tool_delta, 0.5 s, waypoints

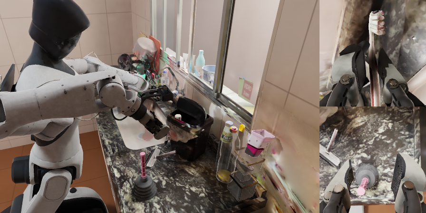R 7 475 666, 63 75 22, 33 0 -94, 51. L 36 742 1397, 76 60 23, -39 72 -57, 10. Camera 932, 0 50 87, 100 0 0

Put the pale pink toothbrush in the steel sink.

R500500500500500500501 L497568433468517512490
